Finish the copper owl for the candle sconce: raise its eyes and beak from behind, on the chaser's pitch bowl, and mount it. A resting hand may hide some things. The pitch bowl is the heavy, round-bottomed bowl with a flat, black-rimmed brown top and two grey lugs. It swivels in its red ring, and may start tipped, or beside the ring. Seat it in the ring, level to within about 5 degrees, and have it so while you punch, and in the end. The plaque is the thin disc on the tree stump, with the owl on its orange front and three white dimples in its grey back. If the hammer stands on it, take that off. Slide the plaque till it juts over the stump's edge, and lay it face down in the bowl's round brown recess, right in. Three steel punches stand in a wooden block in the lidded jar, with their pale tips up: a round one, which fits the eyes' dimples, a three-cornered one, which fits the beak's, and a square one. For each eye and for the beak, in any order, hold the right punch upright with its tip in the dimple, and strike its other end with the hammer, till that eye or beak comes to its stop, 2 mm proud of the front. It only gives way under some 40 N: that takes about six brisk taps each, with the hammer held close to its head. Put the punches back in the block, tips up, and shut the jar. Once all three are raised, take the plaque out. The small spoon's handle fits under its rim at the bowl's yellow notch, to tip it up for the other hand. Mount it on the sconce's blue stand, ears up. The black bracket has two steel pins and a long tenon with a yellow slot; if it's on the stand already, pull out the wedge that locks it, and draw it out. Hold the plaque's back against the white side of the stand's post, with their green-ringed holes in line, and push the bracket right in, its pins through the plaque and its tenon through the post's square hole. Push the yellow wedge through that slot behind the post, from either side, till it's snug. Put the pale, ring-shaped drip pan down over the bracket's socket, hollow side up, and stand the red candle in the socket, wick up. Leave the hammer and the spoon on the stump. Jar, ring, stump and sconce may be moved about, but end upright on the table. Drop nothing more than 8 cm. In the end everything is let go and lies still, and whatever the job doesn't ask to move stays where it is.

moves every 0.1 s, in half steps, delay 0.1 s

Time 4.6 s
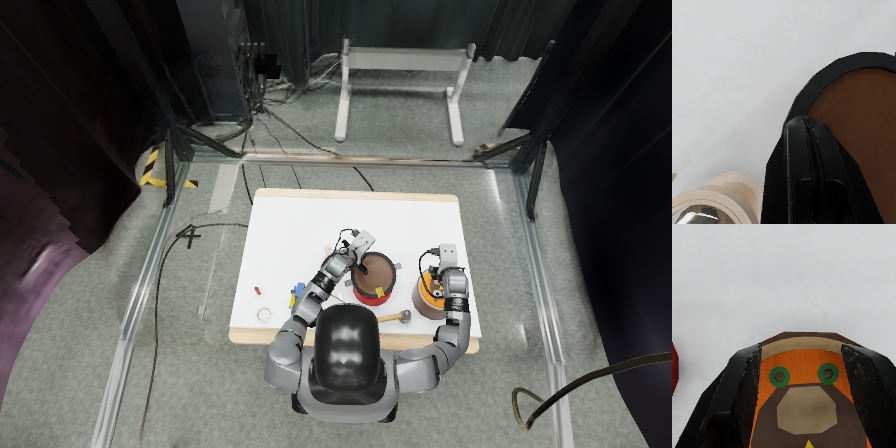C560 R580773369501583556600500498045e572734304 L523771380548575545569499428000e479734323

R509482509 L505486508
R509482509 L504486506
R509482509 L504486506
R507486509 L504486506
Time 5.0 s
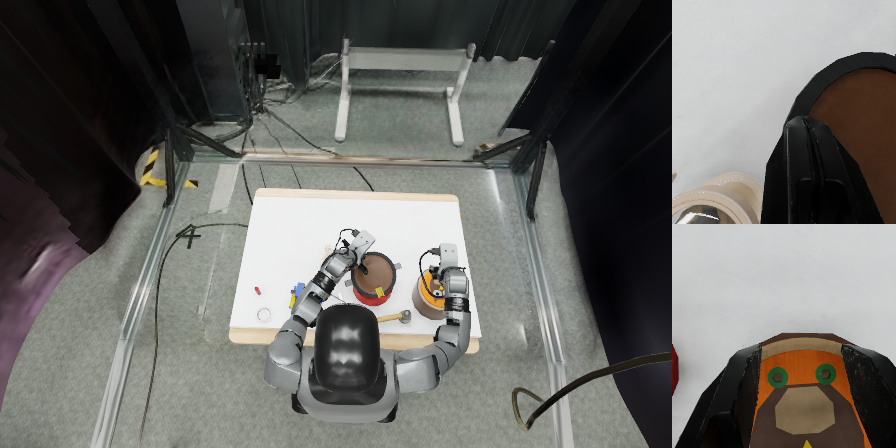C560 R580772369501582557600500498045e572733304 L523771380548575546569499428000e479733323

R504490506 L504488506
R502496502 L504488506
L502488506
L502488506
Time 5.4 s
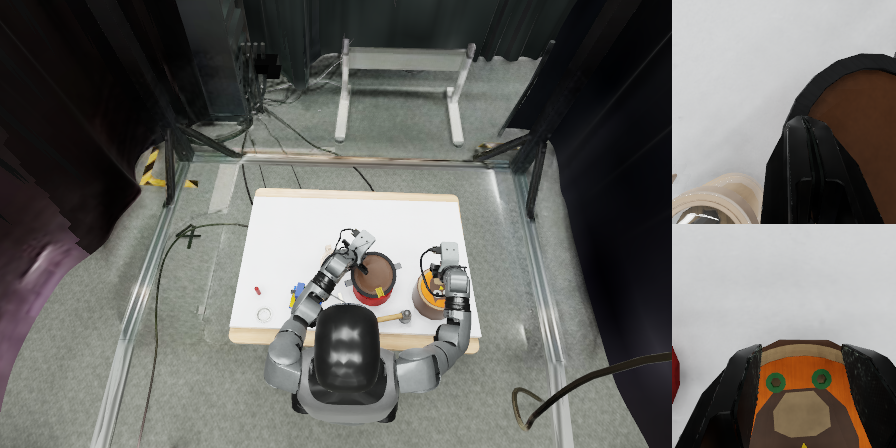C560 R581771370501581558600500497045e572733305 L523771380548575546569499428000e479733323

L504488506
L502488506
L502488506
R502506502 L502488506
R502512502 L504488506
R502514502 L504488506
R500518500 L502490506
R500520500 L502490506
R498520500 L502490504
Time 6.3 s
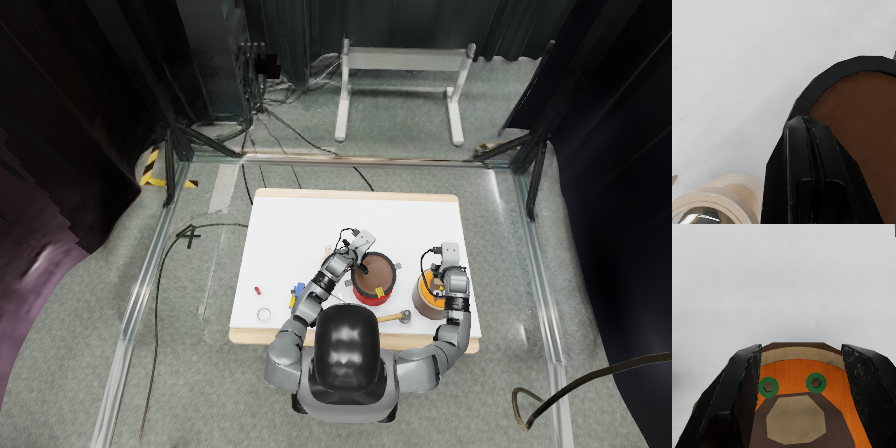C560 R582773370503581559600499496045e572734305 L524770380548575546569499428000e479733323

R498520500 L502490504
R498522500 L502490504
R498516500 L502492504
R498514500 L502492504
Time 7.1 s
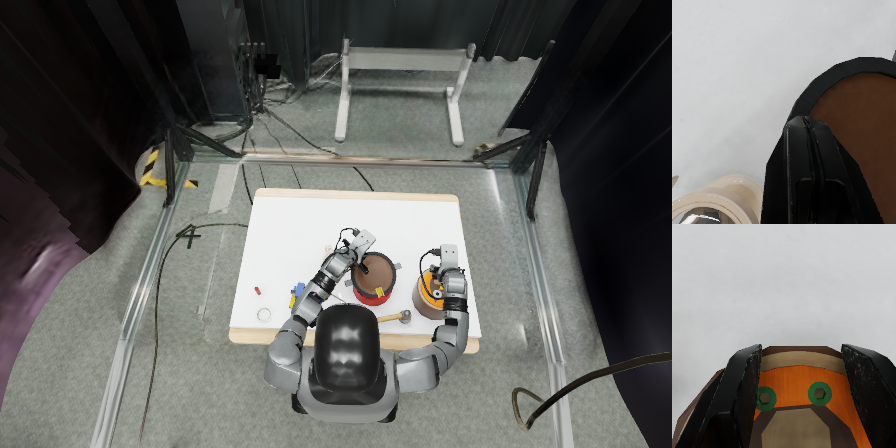C560 R582777371503580560600499496045e571734305 L524770380549574546569499428000e479733323

R500500500 L502492504
L502492504
L500494504
R499500488 L500494504
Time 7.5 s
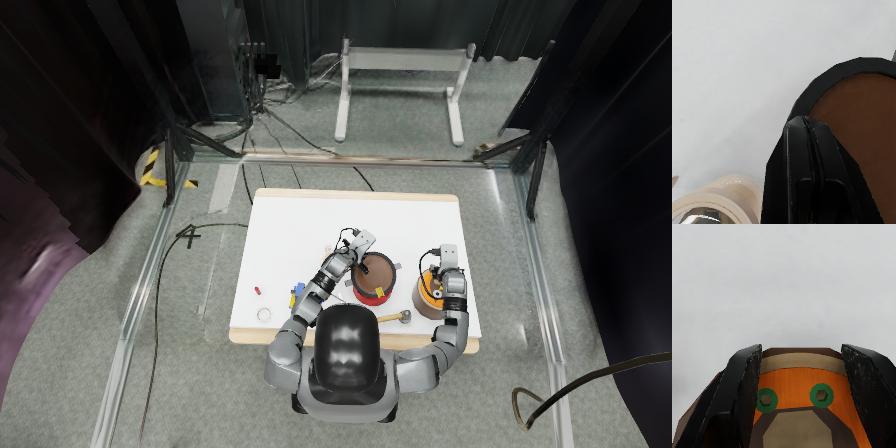C560 R582777371502580560600499497045e571735304 L524770380549574546569499428000e479733323

R500502476 L500492504
R497502464 L502492504
R497500462 L502492504
R495504462 L500492504
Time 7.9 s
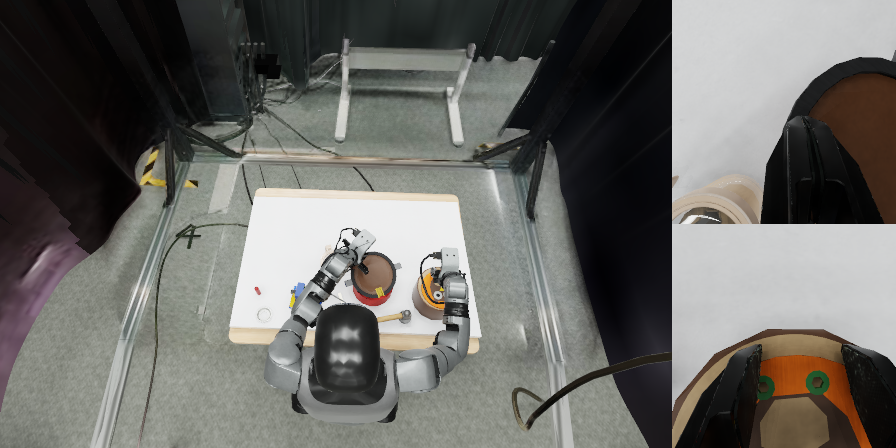C560 R582776368503580560600499497045e572736301 L524770380549574546569499428000e479733323

R495504468 L500492504
R496506472 L502494504
R494506480 L502492504
R497506482 L500494504
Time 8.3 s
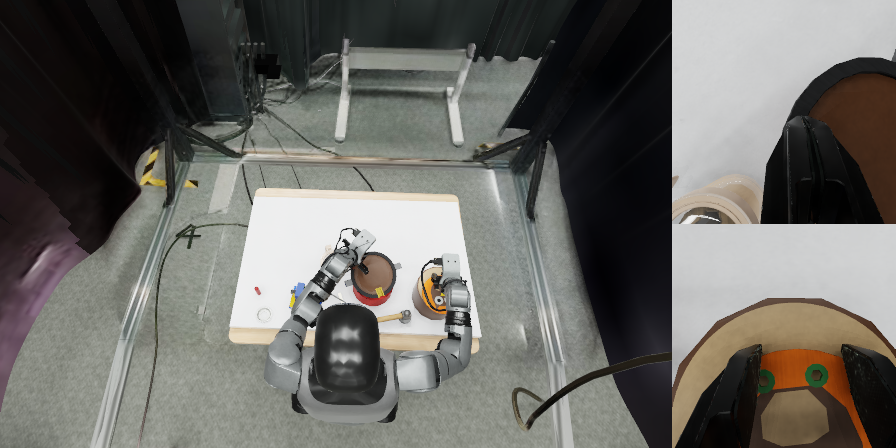C560 R582776363503579561600498497045e572738297 L524770380549574546569499428000e479733323

R496506480 L500492504
R496508476 L502492504
R496508476 L502492504
R496508480 L500492504
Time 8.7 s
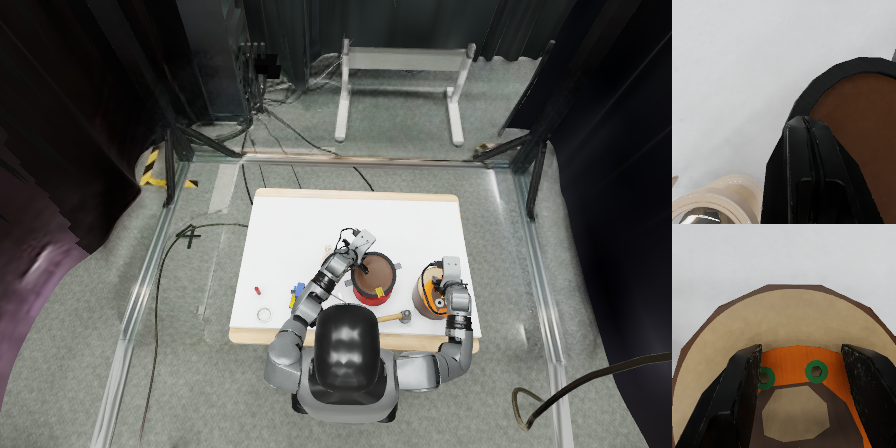C560 R582776361503579561600498497045e573738294 L524770380549574546569499428000e479733323

R495508486 L500492504
R495510490 L502494504
R495510492 L502494504
R495510492 L500494504
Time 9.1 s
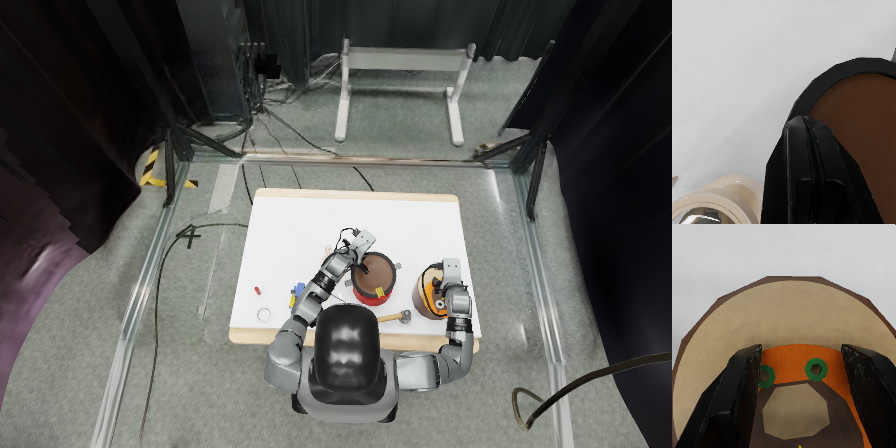C560 R582776360503579561600498497045e573739293 L524770380549574546569499428000e479733323

R495510492 L500492504
R495510492 L500492504
R495510492 L502492504
R497508492 L502492504
R497508492 L500494504
R499508492 L500494504
R500506494 L500494504
R500506494 L500494504
R500506494 L502494504
R500506494 L502494504
R500506494 L500496504
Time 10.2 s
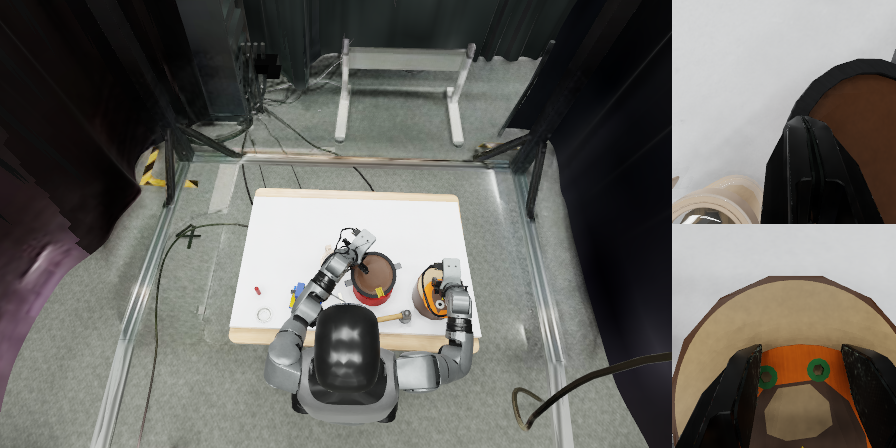C560 R582776360503579561600499497045e573739293 L524770380549574546569499428000e479733324

R500506494 L500494504
R500506494 L500494502
R500506494 L502494502
R500506494 L502496502
R500506494
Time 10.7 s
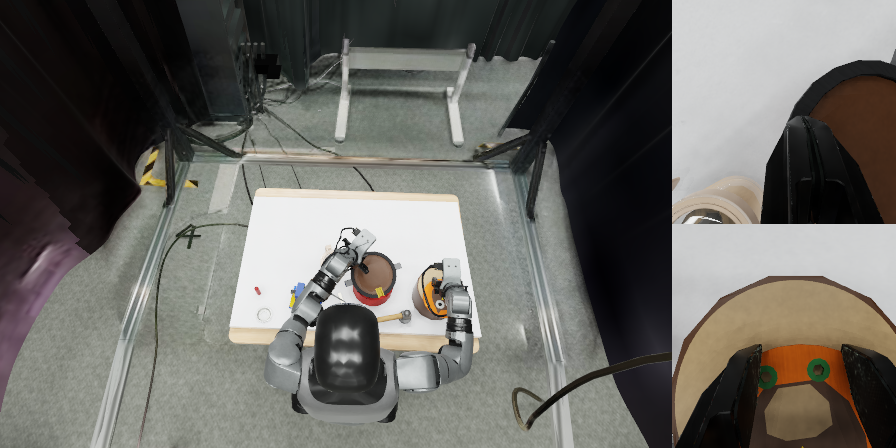C560 R582776360503579561600499497045e573739293 L524769380549574546569500428000e479733324

R500506494
R500506494 L500496502
R500506496 L500496502
R500506496 L500496502
R500506496 L500496502
R500482496500500500500 L504504506
R500458498500498498500 L507512507502502500500
R499456482511492487493 L506518505
R502458476526488476493 L504518502
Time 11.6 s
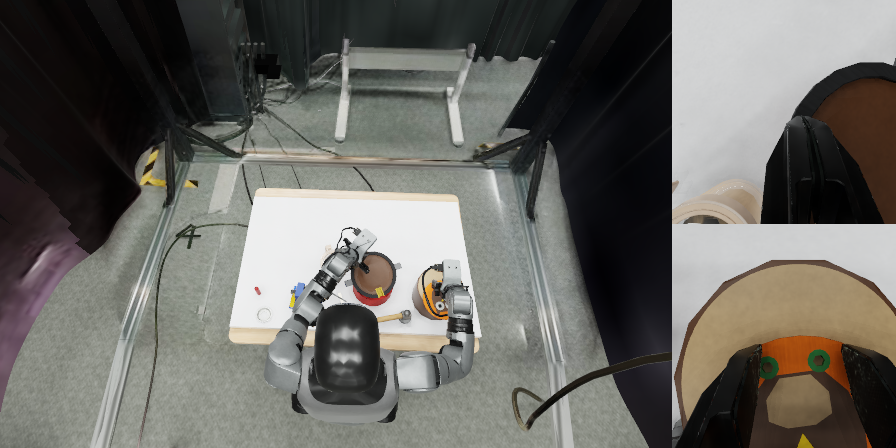C560 R582775357503582558600499497044e573739291 L524770381549574546569500428000e480733324

R497464468538482469489 L504516500
R494458474543480466493 L502520498
R496456478545478462490 L500522494
R494456476545478462493 L497526492
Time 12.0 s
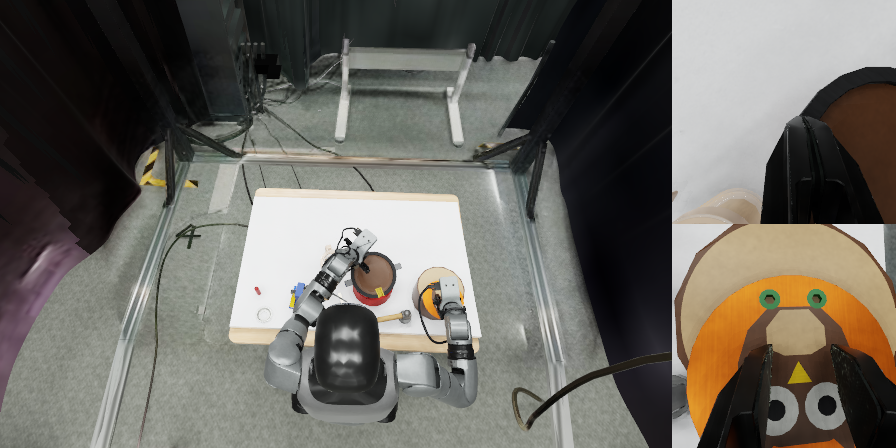C560 R581774346509573567599484505032e573740275 L525772382550572548568501427000e480733324

R492460473543476462500 L497526490
R490462471543476464500 L497528488
R490460471543474464500 L495530486494498502500
R487462469543474464500 L495532484494498502500
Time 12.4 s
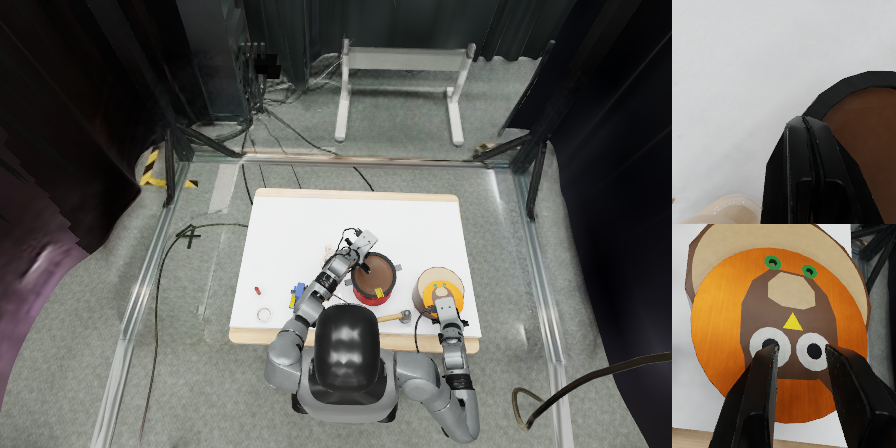C560 R581772337514557581593464510027e569736258 L526772382551571548568501427000e481733323

R489470465539476463500 L495532484492498505500
R487474463537476463500 L493532485492500505500
R487482463533478461500 L493530485492498505500
R485486465529478461500 L491526487492498505500
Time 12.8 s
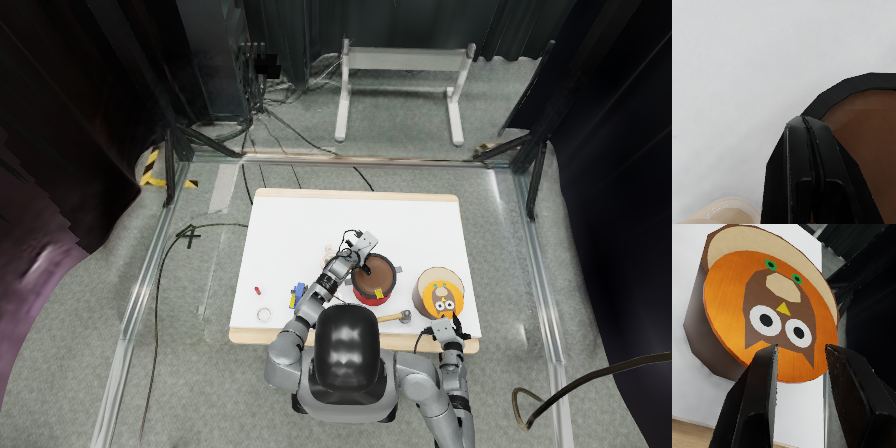C560 R582769330514536592582443510027e564733248 L527774382551571549568502427000e481734323

R485494469523480460500 L489526487492498505500
R486500473519482460500 L491526487492498503500
R488508477517486458500 L491526487492498503500
R486512481515488459500 L489526487490498505500
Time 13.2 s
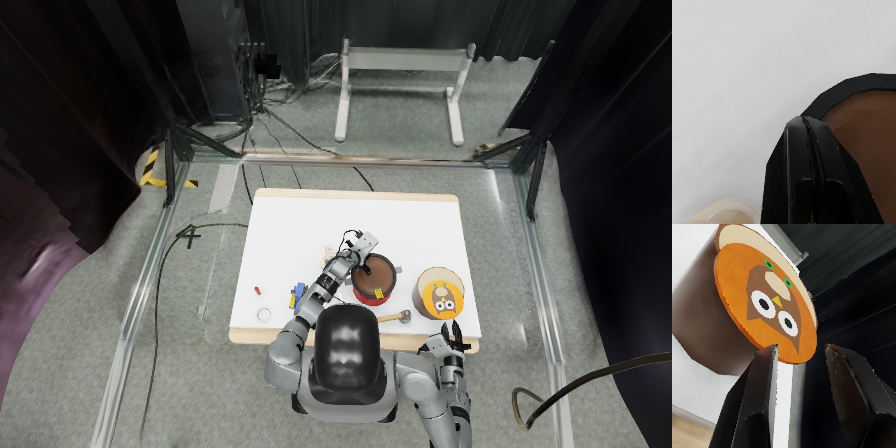C560 R581769325514521597564424507027e561733247 L527774382551570549568502427000e481734323

R487518487511490457500 L489526487490498505500
R487520489506490455500 L489526487490498505500
R489524491504492453500 L491524487492498505500
R491526491504494453500 L491526487492498505500
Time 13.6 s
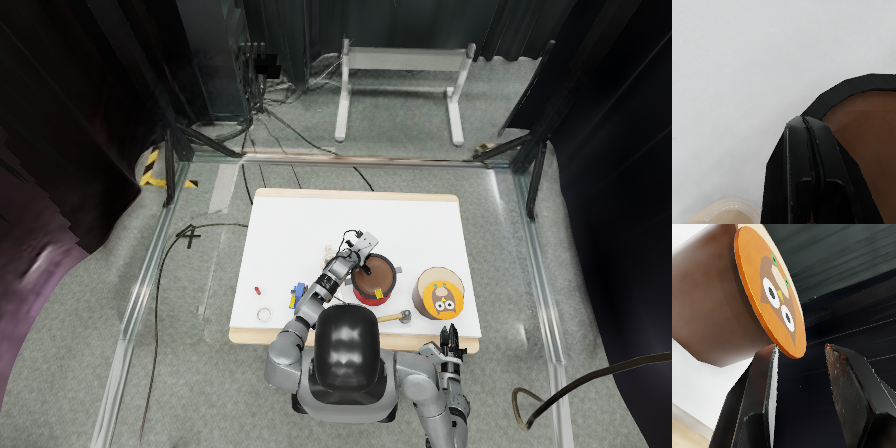C560 R581771323514510598542409503027e560736249 L527774382551570549568502427000e481734323

R491526491504494455500 L491524487492498505500
R489526491505494457500 L491524487492498505500
R489524491503494462500 L489526487492498505500
R489524493501494466500 L491524487492498503500
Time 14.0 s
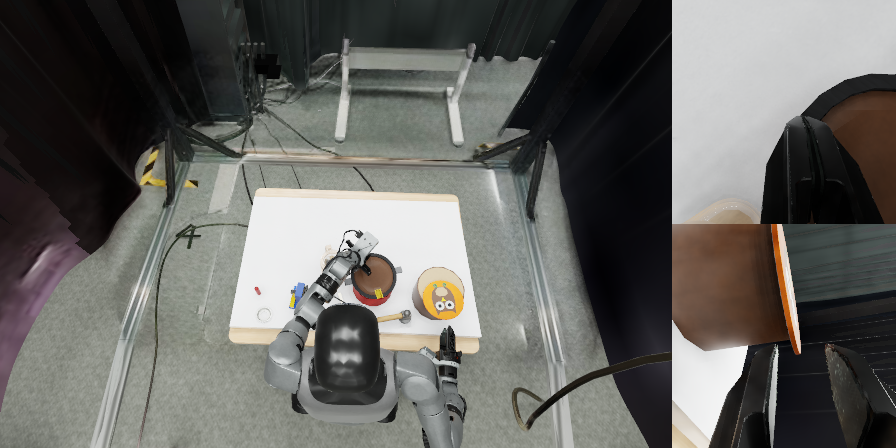C560 R581775323515502599515401500027e559740252 L527774382551570549568502427000e481734323

R492516495500496478500 L491524487492500503500
R492510501499496490500 L489524487490498505500
R493504507 L491526487490498505500
R493504513500496498500 L489526487490498505500
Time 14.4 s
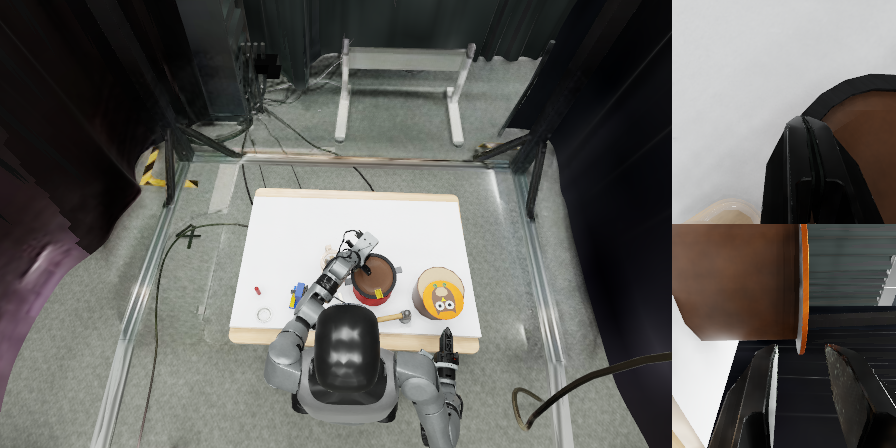C560 R581777323515499599502400499027e559742255 L527774382551570549568502427000e481734322

R495504512 L489524487492498505500
R495504506 L489524487492498505500
R494504500 L491524487492498503500
R494504498 L491524487492498505500
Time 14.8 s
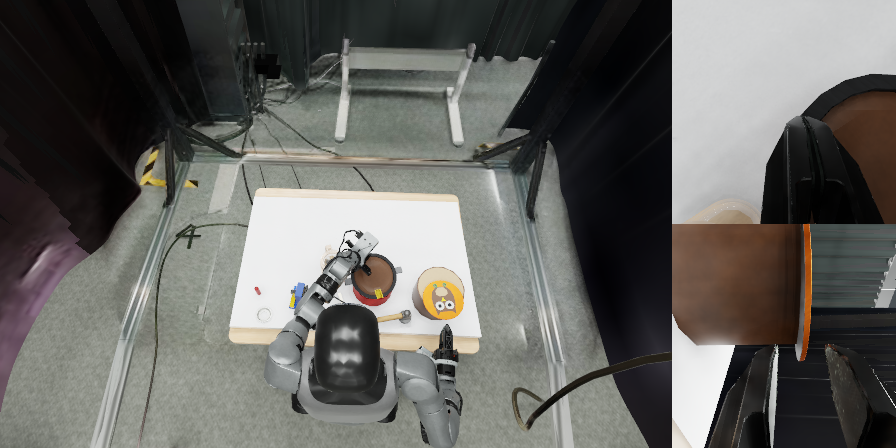C560 R581777324514499599500400499027e559742256 L527774382551570550568502427000e481734322

R492502501 L489524487492498505500
R492502501 L489524487492498505500
R492500501 L491524487490500505500
R492500501 L489524489490498505500
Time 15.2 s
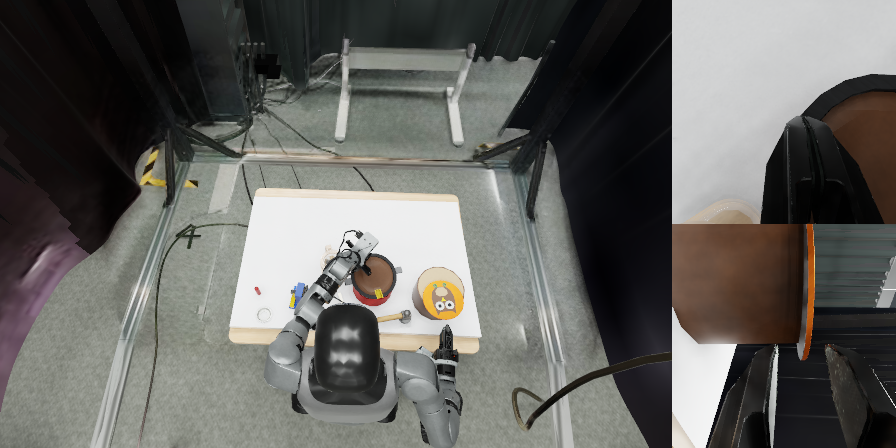C560 R581778324515499599500400499027e559742256 L527774382551570550568502427000e481734322

R492500501 L489524489490498505500
R492500501 L489524489492498505500
R492500501 L489524487492498503500
R492500501 L489524487492498503500
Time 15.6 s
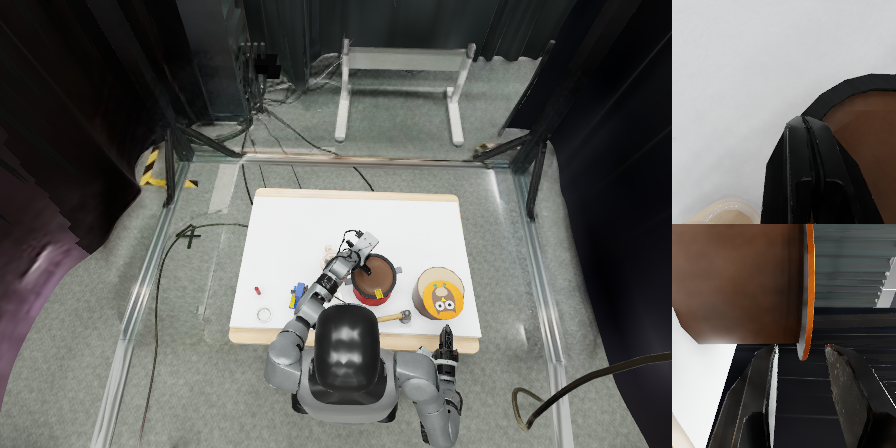C560 R581778324515499599500400499027e559742256 L527774382551571549568502427000e481734323

R492500501 L491524487492498503500
R494500500 L491524487492500505500
L491524487492498505500
L491524487490498505500
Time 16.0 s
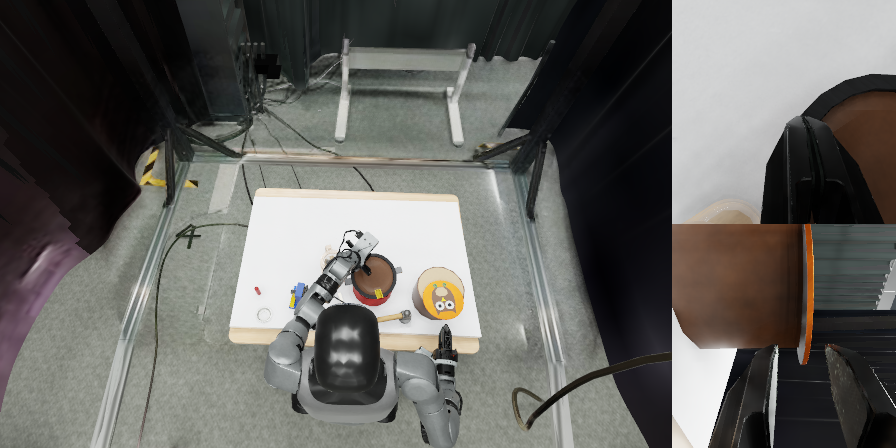C560 R580778325513499599501400499027e559742256 L527774382551570550568502427000e481734322

L491524487490498505500
L489524487492498505500
L489524487492498505500
L489524487492498503500
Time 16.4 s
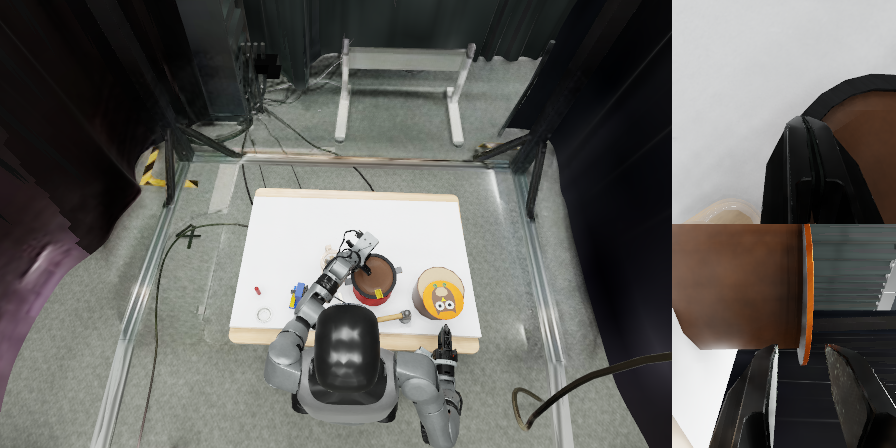C560 R580778325513499599501400499027e559742256 L527774382551570550568502427000e481734323

L489524487490498505500
L491522487490500505500
R506498520 L491508491490500505500
R509496541 L493492493492498503500
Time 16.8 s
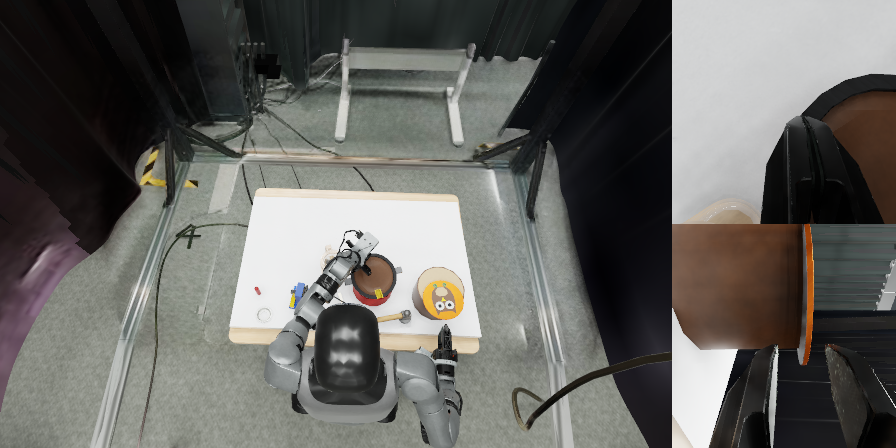C560 R580778325513500599501400500027e559743256 L527774382551571549568502427000e481734322

R510496549 L483492485492498503500
R513498541 L475492484
R512500523 L472496482
R511500507 L476502482
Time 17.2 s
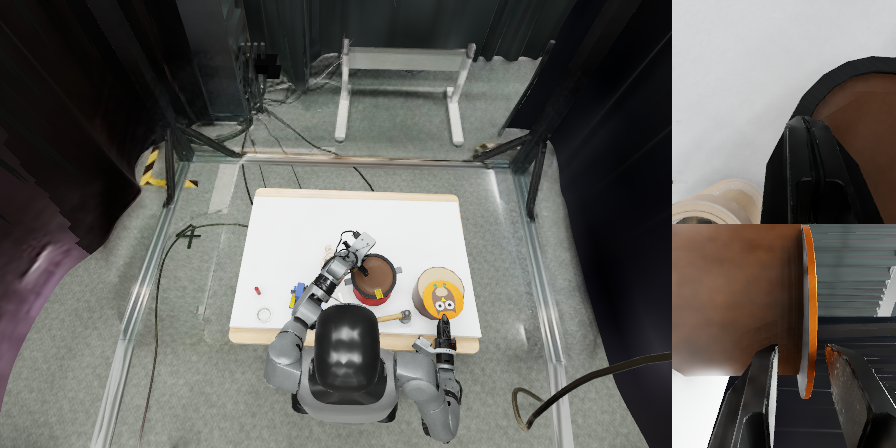C560 R580777333510500599501400500027e561744260 L523773380549574547569501427000e479735322

R508500501500502500474 L489506487
R506498502500502500474 L495512490
R506500502502502500487 L500516494
R506504500 L502518494
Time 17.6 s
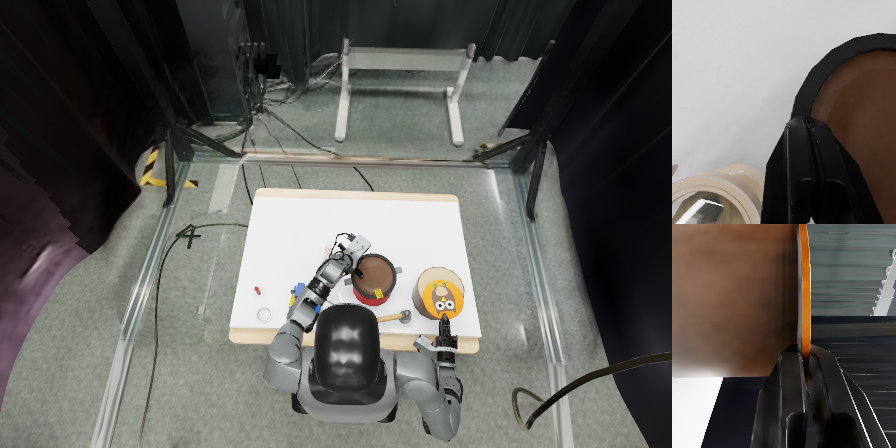C560 R580776333511498599500400498004e561744261 L521774378549573547569501427000e476738321

R506506500 L497524492
R504508498 L495530490
R504508498 L493534489
R504508498 L491538489494498502500
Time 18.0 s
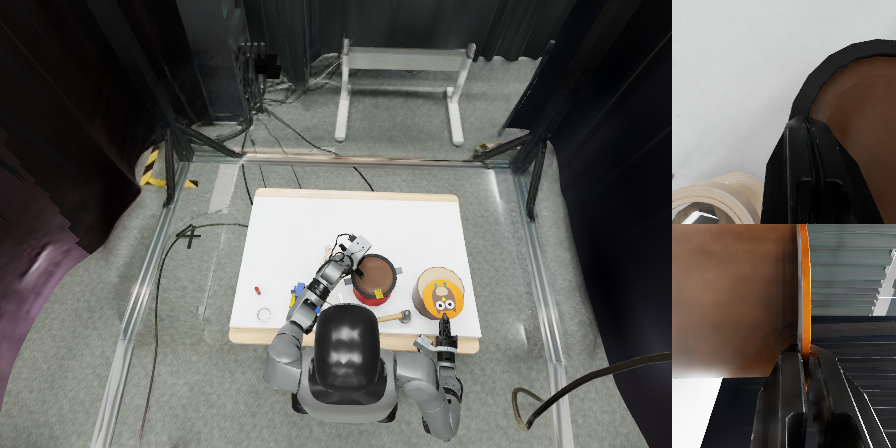C560 R581776333511498599500400498004e561744261 L522774379551571548568501426000e476738320

R504508498 L489534489494498504500
R504508498 L487530489492498505500
R504506498 L487524489492498505500
R504504498 L489524489492498505500
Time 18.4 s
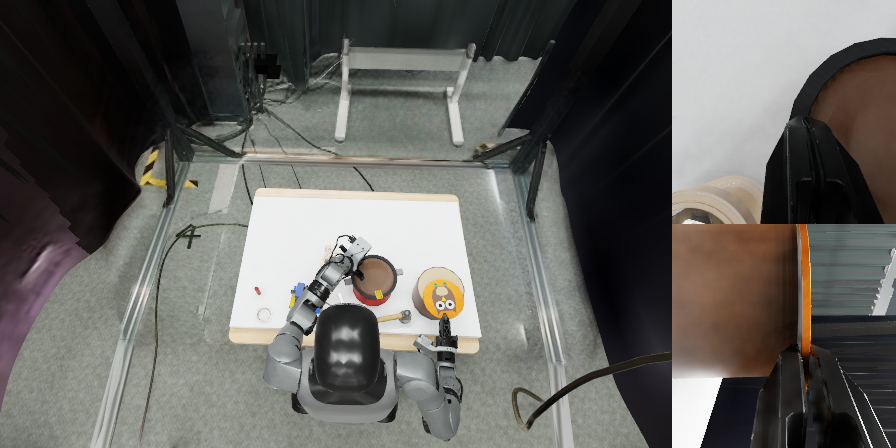C560 R581776333511497599500400497004e561744261 L522776378552571548567501426000e476739320

R502504498 L489524487492498505500
R504504498 L489524487492498505500
R504504498 L489524487492498505500
R502504498 L489524489492498505500
L489524489492498505500
R504504498 L491520489492498505500
R502504498 L491520491492498505500
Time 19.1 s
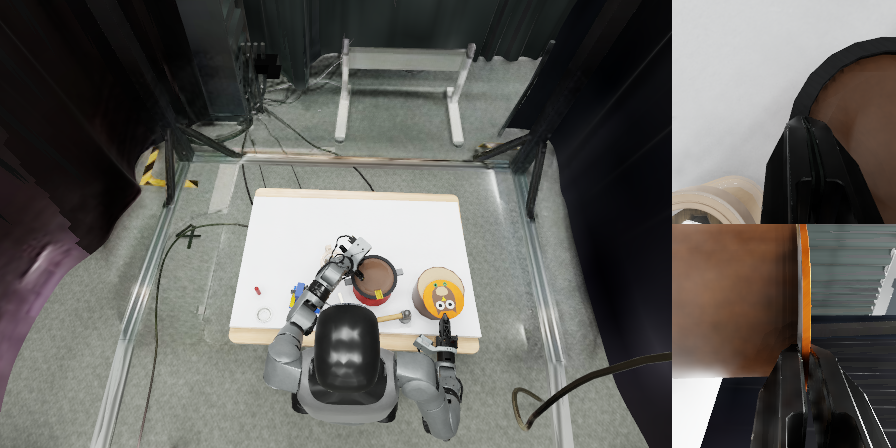C560 R581776333511497599500400497004e561744261 L522776378552571548567501426000e476739320

R502504498 L489520491492496505500
L489520491492496505500
R502504498 L487520491494496504500
R502504498 L487520491494498504500
R502504498 L489518491494498502500
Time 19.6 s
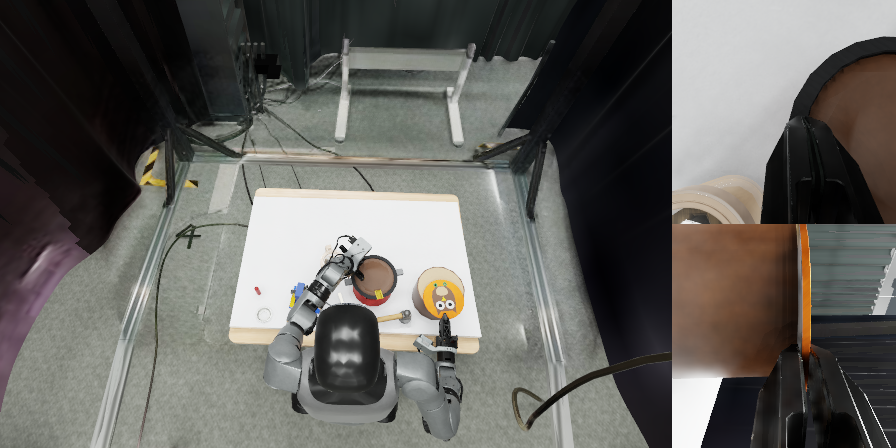C560 R581776333511497599500400497004e561744261 L522776378551571549568501426000e476739320

R502504498 L491518489492498503500
L493518491492498503500
L493520489492498503500
L491524489492498505500
L491526489494498502500
L491528489494498504500
L491526489492498505500
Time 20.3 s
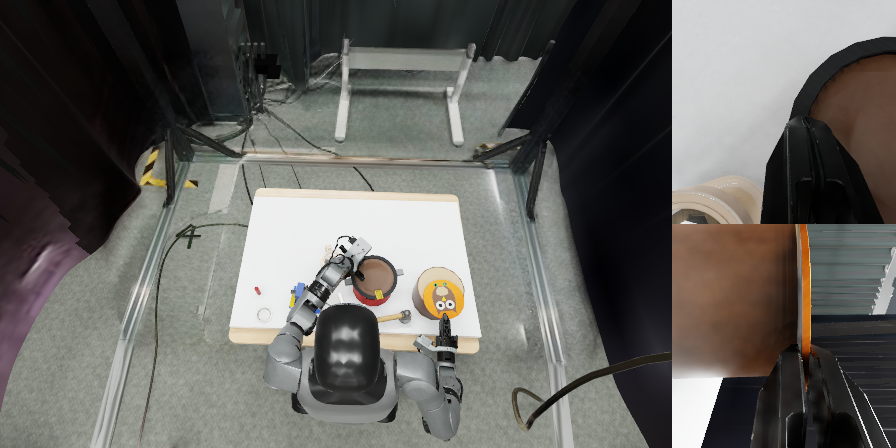C560 R581776333511497599500400497004e561744261 L522777378552570549567501426000e476739320

L487524491492498505500
L487522491492498505500
L491520489492498505500
L489522489492498505500
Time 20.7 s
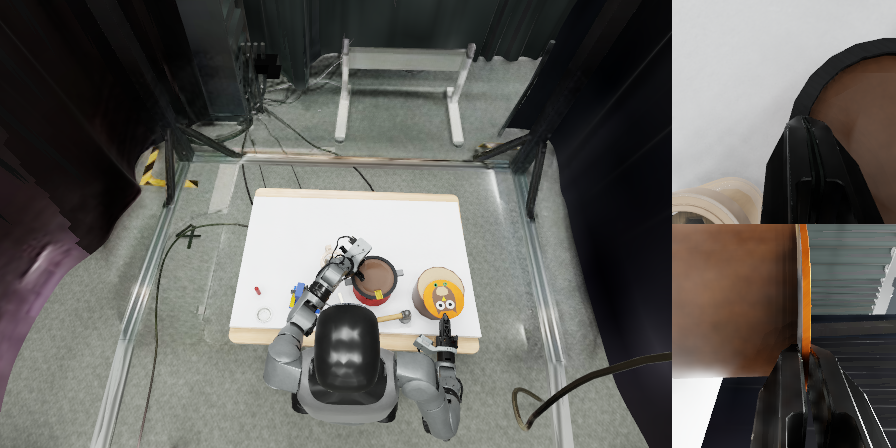C560 R581776333511497599500400497004e561744261 L522777378552570549567501426000e476739319

L489522489492496505500
L489522489492496505500
L487522491492496505500
L487522489492498505500
L487524489492498505500
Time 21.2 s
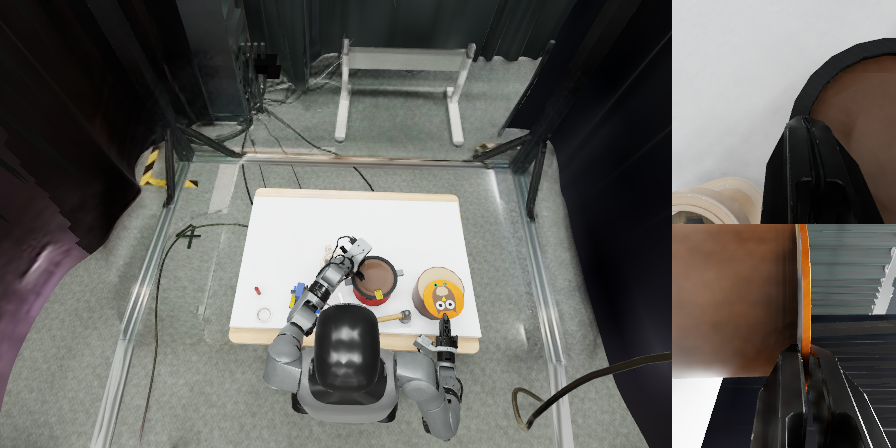C560 R581776333511497599500400497004e561743259 L522777378552570549567501426000e475740319

R500472500 L489494489496498502500
R498444500498500502497 L491464491498498500500
R488404505504496522497 L469450485504494496524
R477376516513492539497 L449444484511490489524
R466368525521490556497 L419456473515486485540
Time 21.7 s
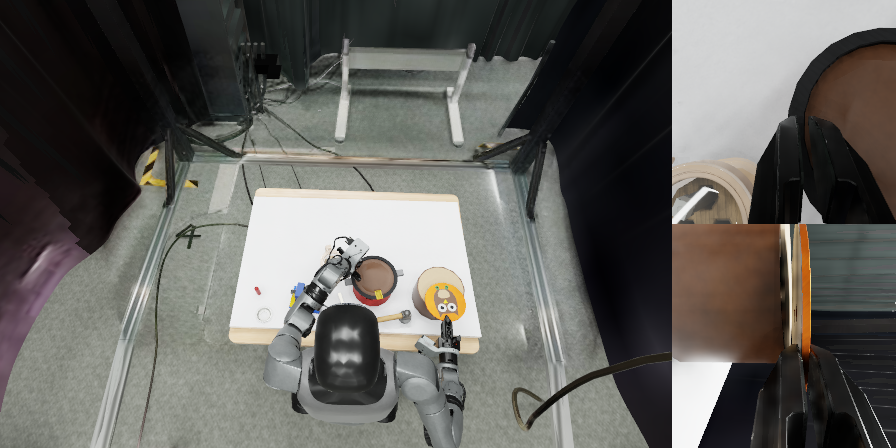C560 R580769331512508599512401506004e560739253 L516773375549571550570501429022e471742316

R458382526517490565497 L401464466515482485540
R462412521515490561497 L389466465517478483540
R467432519512492553497 L389464465518478480530
R469454517508494551497 L418472481517484485516
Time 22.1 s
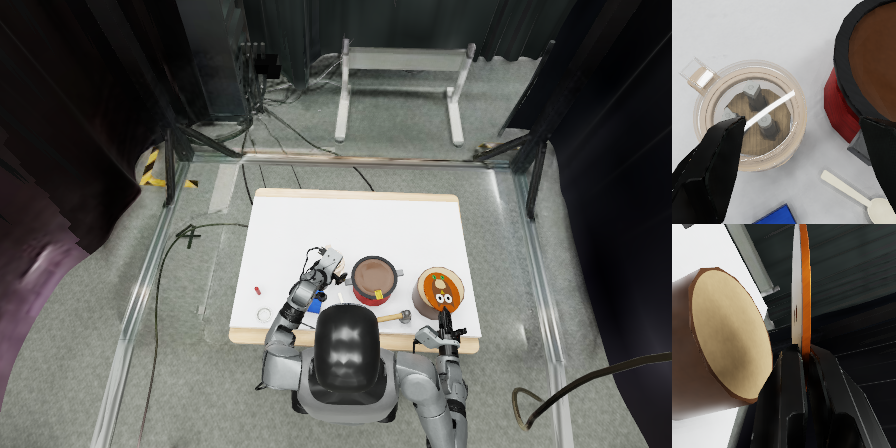C560 R575758333506508599543410505004e560735248 L498771368547566559578500438071e460748307

R471462514506496552497 L454476498515490489506
R469472513505496556497 L489492515509496493500
R467474513503496558497 L501508518506498496500
R467476513503496558497 L503510516
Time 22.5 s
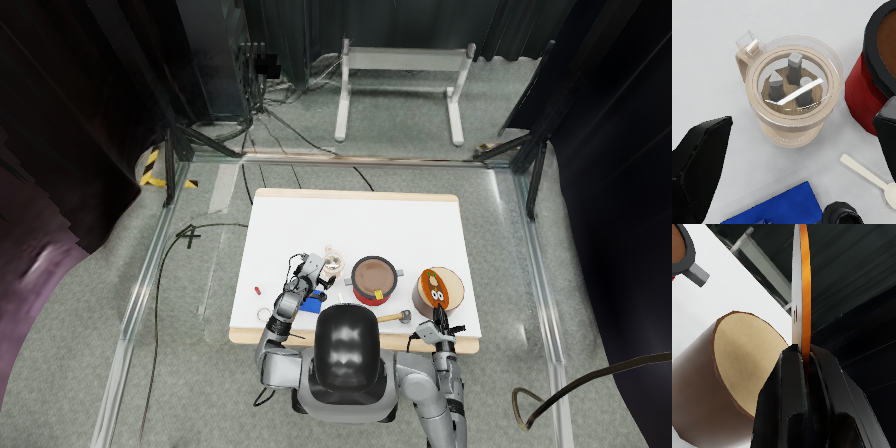C560 R570756334501512599569428509004e560734247 L490770368546559566582500443081e455750299

R467476513503496558497 L505502508
R467476513501496558497 L500496504
R467476513501496558497 L500496502
R467476513501496558497 L500496502
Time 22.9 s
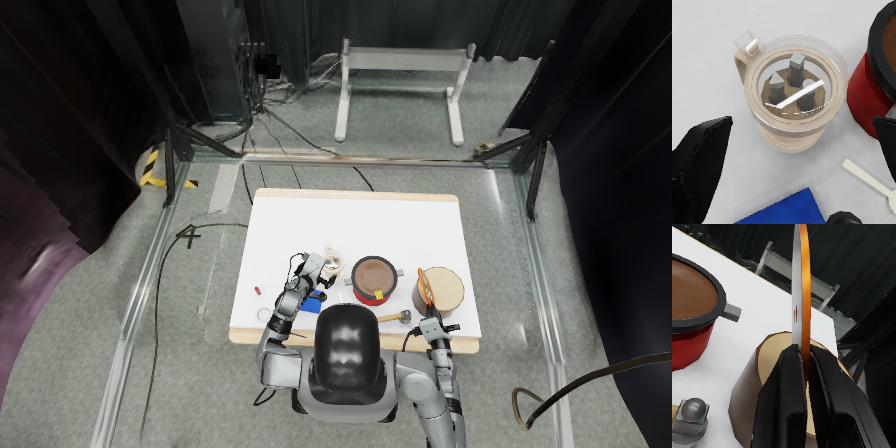C560 R565755335493516598589457513004e560734247 L491771369547559566582499443081e455750300

R469478513501496558497 L500496502
R467478515501496558497 L500496502
R467478515501496558497 L500496502
R467478513499496558497
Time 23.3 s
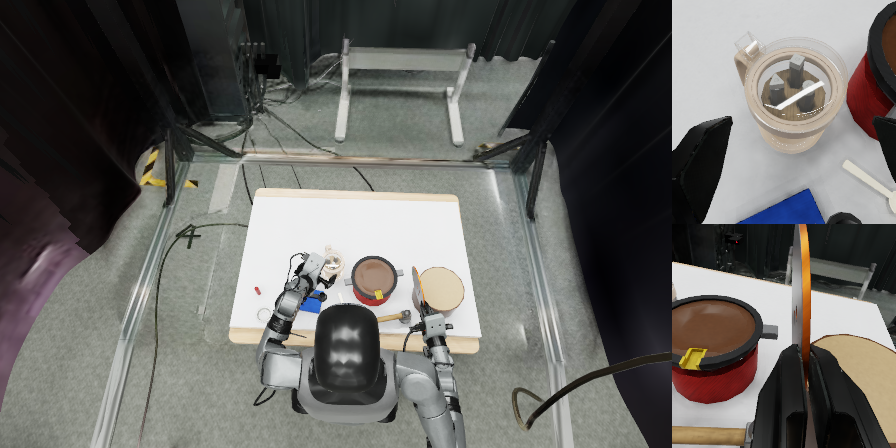C560 R559755336484517597599496516004e560735248 L491771369547558566582499442081e455750300

R469478513499496558497
R469478513499496558497
R469480513499496558497
R469480513499498558497
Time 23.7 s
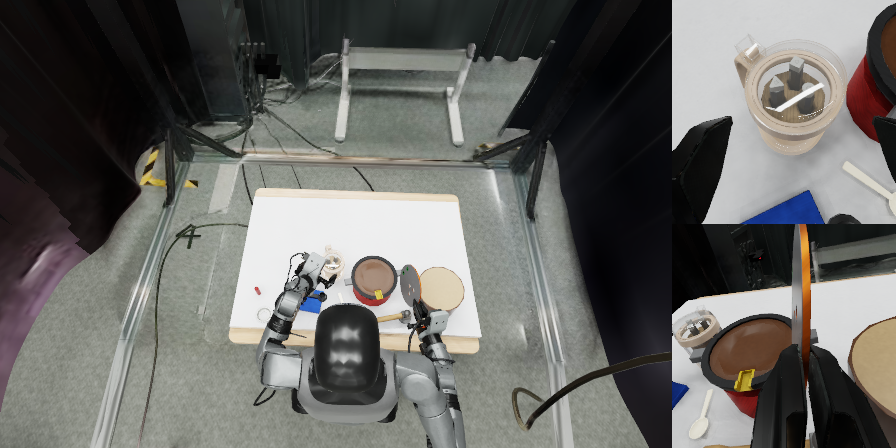C560 R555755337478515596595527517004e560736249 L491770369547558566582499442081e455750300

R467480513499498558497
R469482513497496558497
R469484511497496558497
R471488510495496559497
